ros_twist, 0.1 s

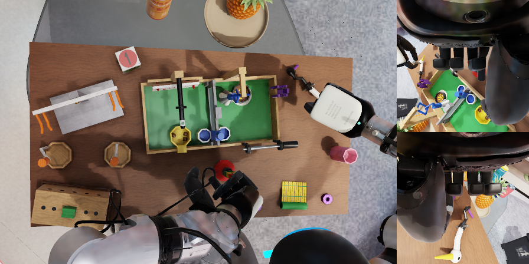R 343 -250 245, 29 -14 -95, -41 -91 0, 13, tips -30 -83 201, -27 -111 212, -11 -72 124, 12 -75 124, 33 -86 130. L 192 48 330, 44 27 -86, -42 -78 -46, 43, tips 3 74 201, 4 134 209, 10 76 122, 32 81 120, 54 87 122. Camera 314 189 1016, -4 -18 -98, 3 -98 18

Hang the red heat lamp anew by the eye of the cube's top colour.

right_twist: {linear: {x: 0.000, y: 0.000, z: 0.000}, angular: {x: 0.00, y: 0.00, z: 0.00}}
right_gripper: {position: 0.000}
right_thumb: {thumb_x: 0.000, thumb_y: 0.000, thumb_z: 0.000}
right_index: {index_x: 0.000, index_y: 0.000, index_z: 0.000}
right_middle: {middle_x: 0.000, middle_y: 0.000, middle_z: 0.000}
right_ring: {ring_x: 0.000, ring_y: 0.000, ring_z: 0.000}
right_little: {little_x: 0.000, little_y: 0.000, little_z: 0.000}
left_twist: {linear: {x: -0.009, y: -0.096, z: -0.001}, angular: {x: -0.41, y: 0.26, z: 0.50}}
left_gripper: {position: 0.051}
left_thumb: {thumb_x: 0.000, thumb_y: 0.000, thumb_z: 0.000}
left_index: {index_x: 0.000, index_y: 0.000, index_z: 0.000}
left_middle: {middle_x: 0.000, middle_y: 0.000, middle_z: 0.000}
left_ring: {ring_x: 0.000, ring_y: 0.000, ring_z: 0.000}
left_little: {little_x: 0.000, little_y: 0.000, little_z: 0.000}
